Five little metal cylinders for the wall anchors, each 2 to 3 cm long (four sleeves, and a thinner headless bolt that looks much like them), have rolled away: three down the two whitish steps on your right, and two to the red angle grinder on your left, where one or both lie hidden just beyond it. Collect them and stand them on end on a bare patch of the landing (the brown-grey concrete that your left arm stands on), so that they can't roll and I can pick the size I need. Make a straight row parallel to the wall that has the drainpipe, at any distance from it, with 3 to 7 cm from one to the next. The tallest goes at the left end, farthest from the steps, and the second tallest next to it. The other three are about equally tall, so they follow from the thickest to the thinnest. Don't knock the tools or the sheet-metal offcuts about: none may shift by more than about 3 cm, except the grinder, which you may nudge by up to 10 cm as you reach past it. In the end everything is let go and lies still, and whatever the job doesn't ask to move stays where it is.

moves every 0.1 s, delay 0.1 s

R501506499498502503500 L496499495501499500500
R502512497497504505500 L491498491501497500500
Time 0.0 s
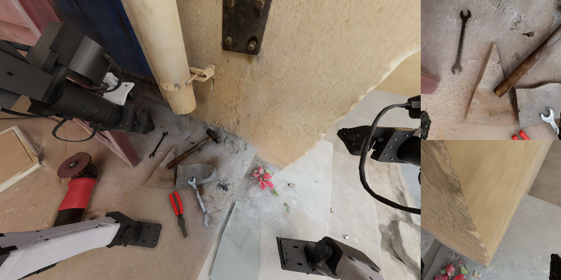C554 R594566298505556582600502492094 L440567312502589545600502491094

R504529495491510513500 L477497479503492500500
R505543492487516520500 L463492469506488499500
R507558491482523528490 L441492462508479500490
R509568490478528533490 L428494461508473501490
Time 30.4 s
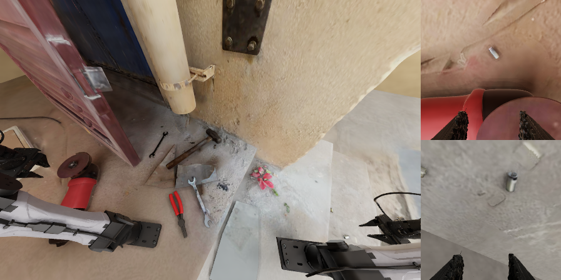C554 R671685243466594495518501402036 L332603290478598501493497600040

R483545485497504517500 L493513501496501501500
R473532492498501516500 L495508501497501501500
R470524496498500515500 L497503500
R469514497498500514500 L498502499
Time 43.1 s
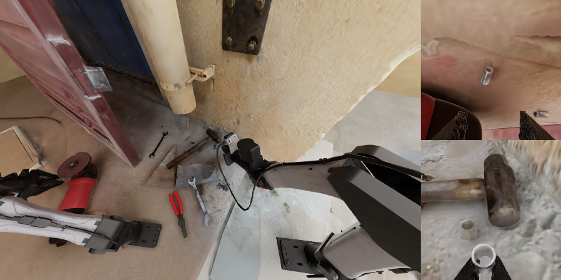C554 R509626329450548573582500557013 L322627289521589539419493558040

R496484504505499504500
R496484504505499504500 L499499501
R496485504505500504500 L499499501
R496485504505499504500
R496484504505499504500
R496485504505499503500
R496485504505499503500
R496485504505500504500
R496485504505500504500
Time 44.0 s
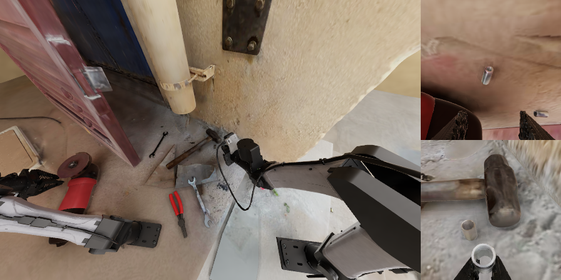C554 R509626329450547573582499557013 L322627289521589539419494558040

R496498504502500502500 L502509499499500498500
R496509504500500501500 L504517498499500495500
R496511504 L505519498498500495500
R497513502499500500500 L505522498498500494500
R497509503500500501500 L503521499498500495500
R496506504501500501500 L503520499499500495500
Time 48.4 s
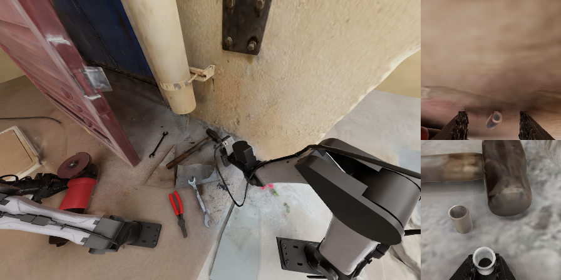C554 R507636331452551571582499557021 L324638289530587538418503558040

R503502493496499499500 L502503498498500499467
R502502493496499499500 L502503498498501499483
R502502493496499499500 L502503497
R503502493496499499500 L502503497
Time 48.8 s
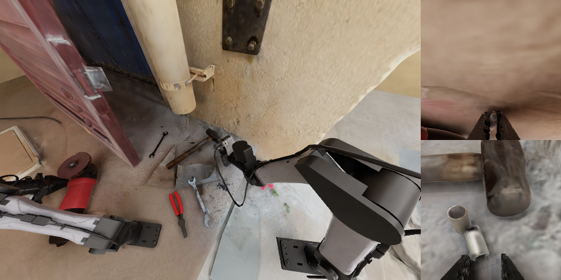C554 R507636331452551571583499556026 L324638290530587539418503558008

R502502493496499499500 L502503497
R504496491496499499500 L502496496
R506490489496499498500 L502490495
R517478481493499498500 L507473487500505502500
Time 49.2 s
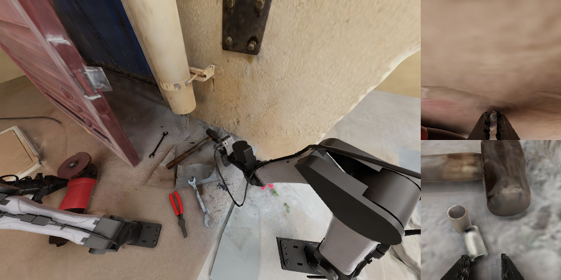C554 R508636331452552571583499556026 L324638290530587539418503558008

R528466474492499498500 L512456478503509504500
R546460463489499498500 L524436468507515508500
R559462458486500498500 L535418462510521513500
R569481450481501497500 L552411467512527518500
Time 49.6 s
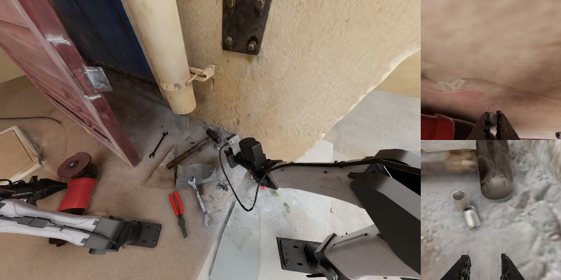C554 R516627324455559568583500555026 L327632283533586539422501563008

R571499443478500496500 L563415475513532521500
R570515437476500496505 L576430490512536521500
R568522435475501496505 L580443500512538522500
R565524436477502496500 L583456513510538522500
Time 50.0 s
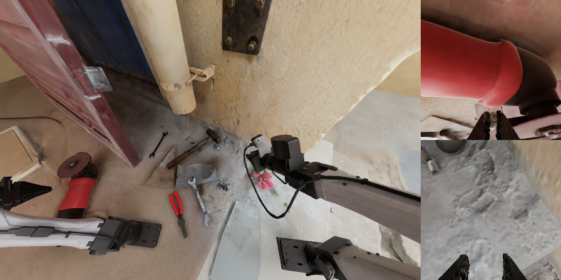C554 R541623313463571560588505548029 L344609276528587541442481579008

R564524438479503496500 L584463524509538523500
R563526439480504496500 L583472530509536523500
R562527441481505496500 L579479531509534524500
R560526443481506496505 L574487529511532524500
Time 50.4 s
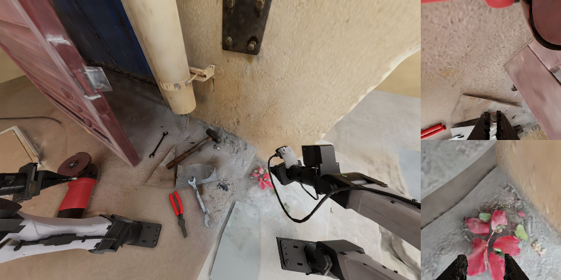C554 R566630299476584548593506535030 L373599283528589537479468592008

R559525445480507497505 L570492530514530525500
R559523449479507498500 L568497530517529524500
R560522452478508500500 L566498532521528522500
R563520460477507501500 L565498533525528519500
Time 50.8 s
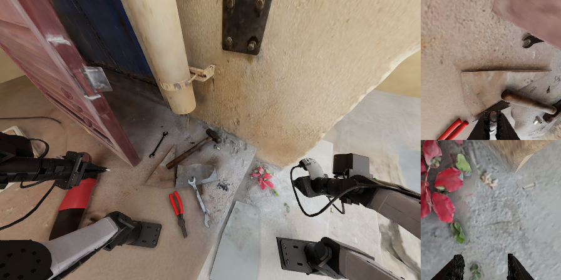C554 R590638285488594533598507518035 L402599291527590535521459589008

R568514469478507501500 L564498536529529515500
R570516474478507502505 L566497538531530511500
R569519473477507503505 L568494541533531508500
R565525473477507504500 L572491542535531505500
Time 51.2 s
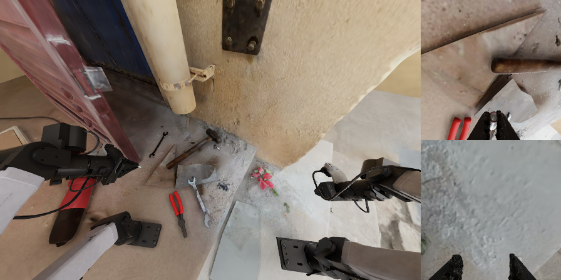C554 R615645278490599512600509502038 L427603296533586538557450565008

R562528472477508506500 L575488543536532502500
R559533474477508506500 L578484542538532500500
R557536474477509507500 L582482542539532499500
R551541476477509507500 L585480540540532499500
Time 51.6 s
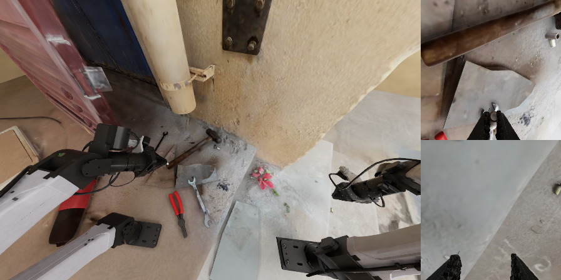C554 R640657274489599494599510489039 L453608301547580537577442527008

R546544477476509507500 L588477538543532498500
R538549479476510506500 L590472536546531498500
R532552480475512505500 L592468534549531497500
R520552479476512504500 L594464533552529495500
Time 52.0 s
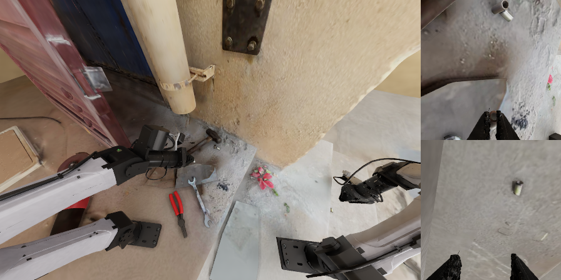C554 R662676274489597477598507481039 L479613305558574533581444484007

R511550479477512504500 L596456535554527493500
R498540477480510505500 L599451533556525491500
R492532479484509505500 L599450530557523490500
R486518480487507506500 L591456524555520490500
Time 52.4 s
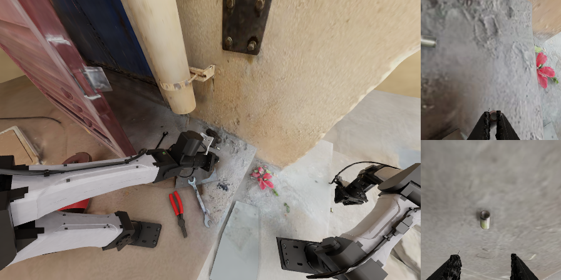C554 R671696274489592463596501473039 L506618308566566535571460442007

R486509483490505505500 L583461520552516490500
R485500484492504505500 L566465518545511489500
R486495485493504506500 L554465516539508487500
R486494486494504506500 L537462516531504486500
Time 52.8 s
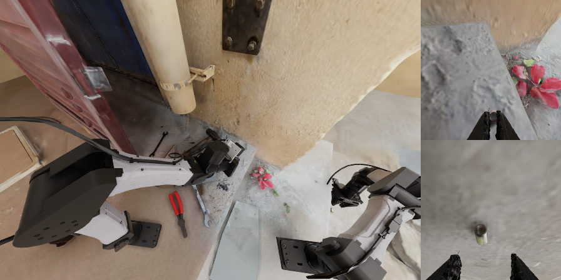C554 R671702272489591459596499470039 L527626309572556540556485419007

R486494486494504506500 L527458515524502485500
R485495486494503506500 L517464511517501489500
R485495486494503506500 L511473507511500494500
R485495486494503506500 L510474505509500494500
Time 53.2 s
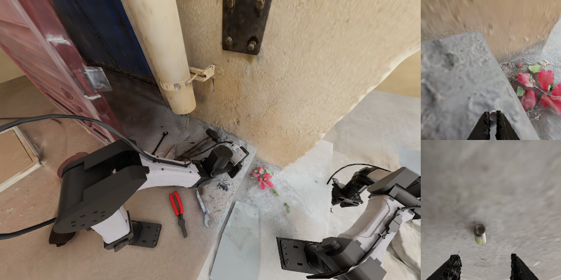C554 R671701272489591459595498470039 L530629311574552543553495415007

R485495486494503506500 L510473505508500494500
R485495485494504506500 L511471504508500493500
R485495487495503506500 L511471504508500493500
R487496490496502506500 L511470504508501493500
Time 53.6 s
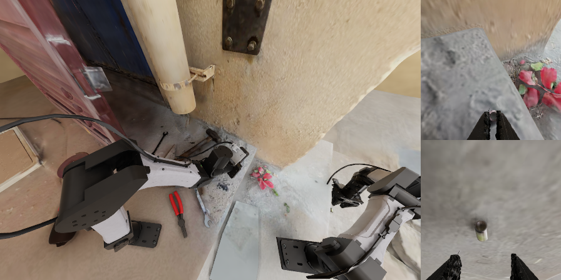C554 R670701271488590458595499469039 L530629311573552544553496416007

R488497491496501505500 L511470505508501493500
R488497492496501505500 L511470505508501493500
R489498492497501505500 L512469505509501492500
R490498492497501505500 L512469505509500492500
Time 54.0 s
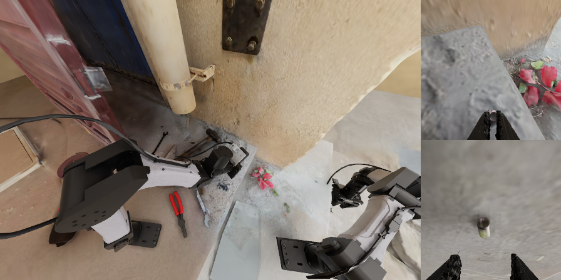C554 R670701271487589457595499469039 L530630311573553544553496416007

R490498492497501504500 L512468505509500492500
R490498493497501504500 L512469505508500492500
R490498493497501504500 L512468505508501492500
R490498492497501504500 L512468505508501492500
R490498492497501504500 L512468505508501492500
R490498492497501504500 L512468505508501491500
R490498493497501504500 L512468505508501491500
R490498492497501504500 L512469505508500492500
R491498493497501504500 L511470505508500492500
R491498493497501504500 L511470504508500492500
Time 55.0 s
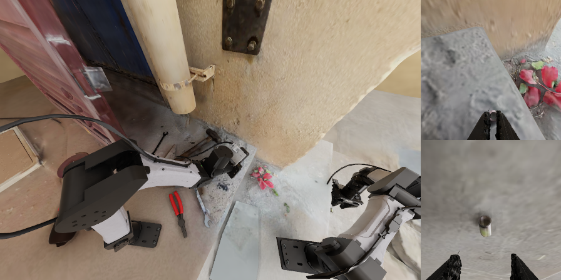C554 R669701271486589457595500469039 L530629311573553544553497415007

R492498494497501504500 L510471504507500492500
R493499494498501503500 L510471504507500492500
R493499495498501503500 L510471505507500492500
R494499495498501503500 L510471505507500492500
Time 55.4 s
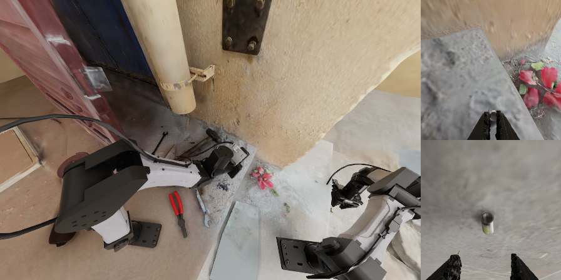C554 R669700270485589456595500469039 L530629311573553544553497415007

R494499496498501503500 L510471505507500492500
R494499496498501503500 L510471505507500492500
R494499496498501503500 L510471505507500492500
R495499496 L510472504507500492500
R496499496 L508474504506500493500
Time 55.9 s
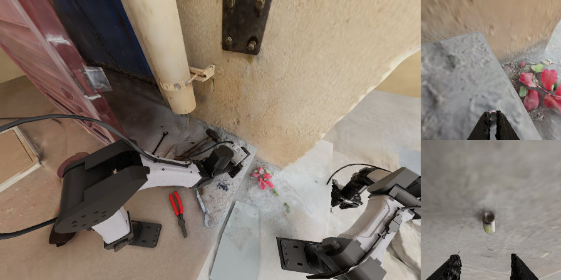C554 R668700270485588456595501468039 L531628311573551545553498415007

R496499497 L506478503505500494500
R496499497 L504481503504500494500
R497499497 L504482503504500495500
R497499497 L503482502503500495500
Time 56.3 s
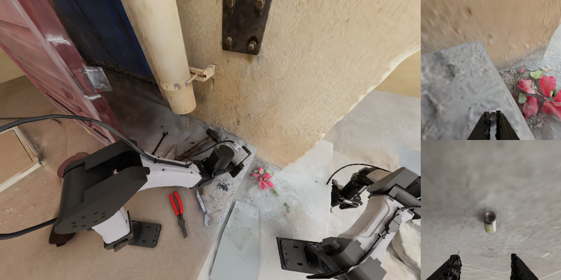C554 R668700270484588456595501468039 L532626312574549545553499415007

R497499497 L503484502503500496500
R496498497 L503484502503500496500
R496509494 L503498502501500498500
R496518491499502502500 L503510502500500500500
R496519491499502502500 L503512502
R498520493 L502518501499500502500
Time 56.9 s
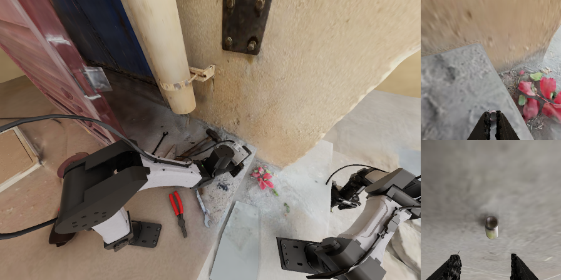C554 R667703269483588455595502468039 L533627312574549546553499415007

R502518497 L501521501498500503500
R505514500 L501519501
R503511499 L501518501499500502500
R503509499 L500518500499500502500
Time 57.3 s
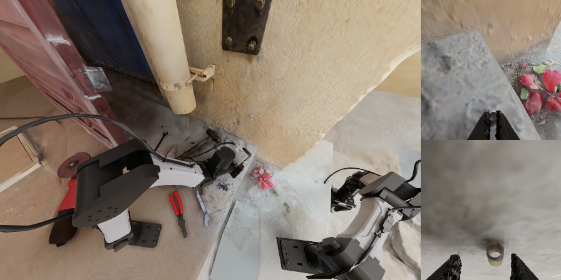C554 R666709268482587455595502468039 L533632312573552545553499415007

R503508499 L501515501499500502500
R502506498 L501512501
R499507497 L501514501499500502500
R498508497 L499517500
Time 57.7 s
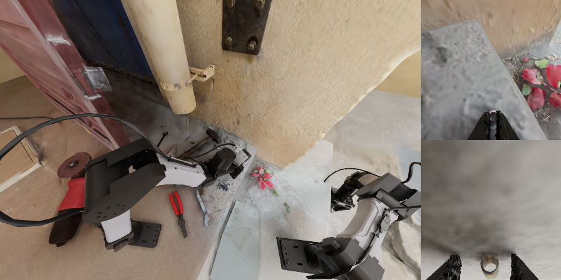C554 R667711268483588455595501468039 L533634312572553544553499415007

R498510497 L498520499498500503500
R498511497 L497522498498500504500
R498511497 L496521498497500504500
R498511497 L495521497497500504500
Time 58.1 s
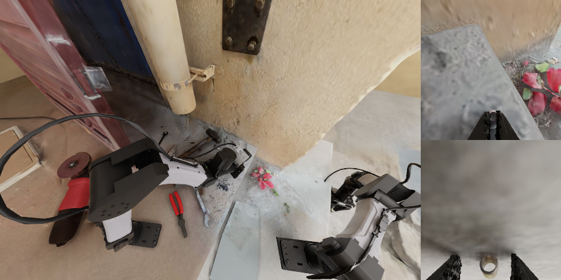C554 R668711268483587454595502468039 L534635313573552545553499415007

R498511497 L494521496497500505500
R498511497 L494521496497500505500
R498511497 L493521496497500505500
R498511497 L493521496497500505500
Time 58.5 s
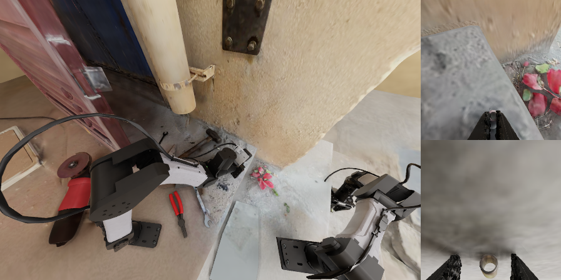C554 R668711268483587454595502468039 L534635313573551545553499415007

R498511497 L494521496497500505500
R498511497 L494521496497500505500
R498511497 L494521496497500505500
R498511497 L493521496497500505500
R498511497 L493521496497500505500
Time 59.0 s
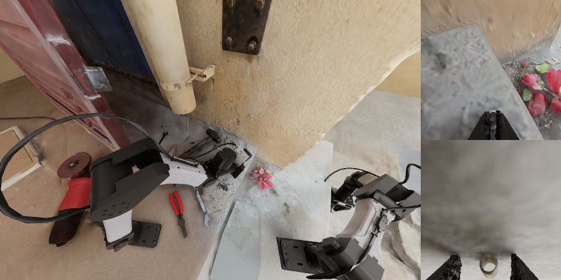C554 R668711268482587454595502468039 L534635313573551545553499415007

R498511497 L493521496497500505500
R498511497 L493521496497500505500
R498511497 L493523496496500506500
R498511497 L493525496496500506500
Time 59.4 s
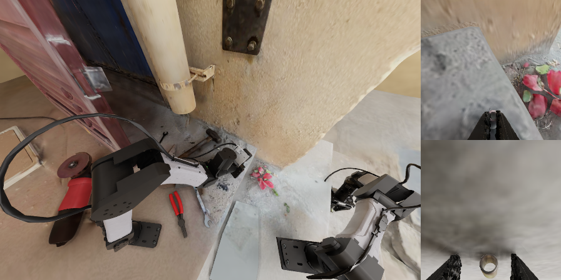C554 R668711268482587454595502468039 L535635313573551545553499415007

R498511497 L493526496496500506500
R498511497 L492528495496500507500
R498511497 L491528495495500507500
R498511497 L490528494495500508500
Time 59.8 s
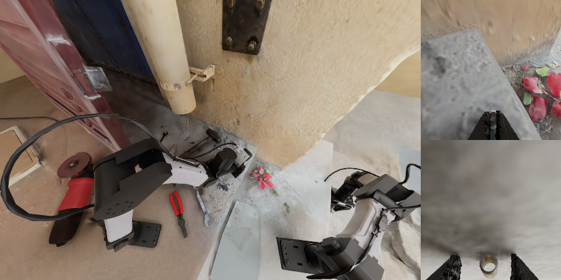C554 R668711268482587454595502468039 L535635314574550545553499415007

R498511497 L490528494495500508500
R498511497 L489528494495500508500
R498511497 L490528494495500508500
R498511497 L489528494495500508500
R498511497 L489528494495500508500
R498511497 L489528494495500508500
R498511497 L489528494495500508500
R498511497 L489528494495500508500
R499507498 L495514497498500504500
R500503500500500500500 L500501500500500500500
R500503500500500500469 L500502500500500500520
R500503500500500500469 L500502500500500500520
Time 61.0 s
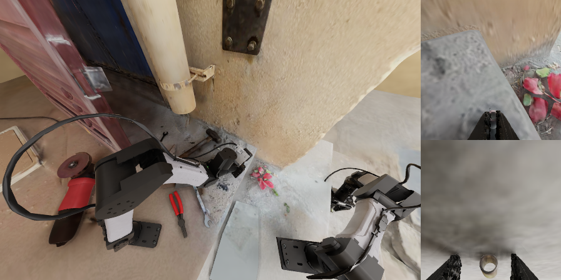C554 R668711268483587454595502468032 L535635314574550545553499415010

R498503500500500501485 L500501500500500500512
R498503500 L500498500
R498503500 L501496500
R497503500 L501496500
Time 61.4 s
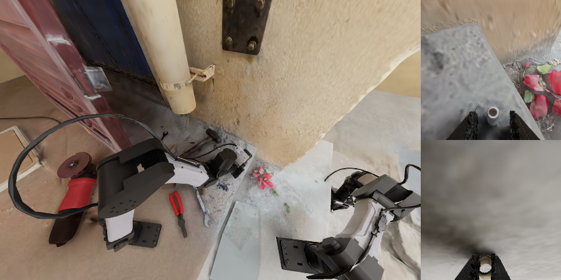C554 R668711268483587453595501468012 L535636314573551545553499415026

R498497501 L498490499
R498490501 L495484498
R496471502503501502500 L481471496498500500500
R495453504505501502500 L468457494496500500500
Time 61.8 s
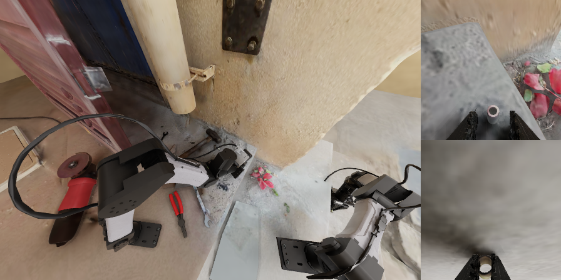C554 R667711267482586452595502468012 L535636313573552545553499415026

R497428512512502500500 L446447492492500500500
R507408524518503495500 L432444495490500500500
R503401529523503493500 L419459493487499502500
R494405529525503493500 L415475487484499504500
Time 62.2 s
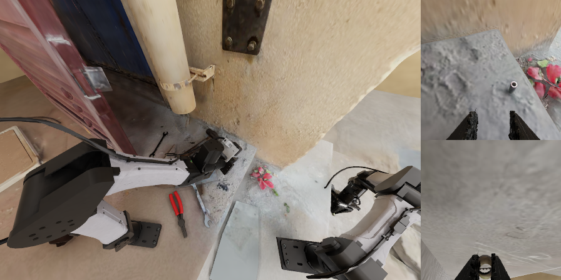C554 R658694264475585453594509466012 L519621313571554545556495417026

R476417524525502494500 L414490480483499505500
R464425522525501495500 L414496477483499504500
R456431523526499494500 L414498476484498503506
R454433528527498491500 L415499475485497502506
